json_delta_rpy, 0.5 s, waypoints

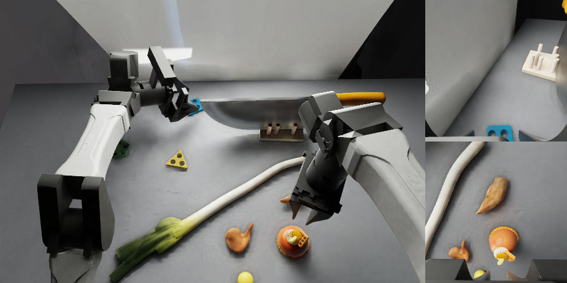R 333 -125 115, -3 1 -100, -38 -93 0, 23. L 649 115 34, 44 -83 -35, -89 -46 -3, 62. Camera 142 32 736, 49 2 -87, 5 -100 0

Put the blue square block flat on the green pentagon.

{"right": {"position": {"x": -2.2, "y": -4.8, "z": 8.9}, "rotation": {"roll": -0.6, "pitch": -1.5, "yaw": 0.6}}, "left": {"position": {"x": -2.5, "y": -2.4, "z": -19.7}, "rotation": {"roll": 0.3, "pitch": 2.9, "yaw": 0.7}, "grip": 0.85}}
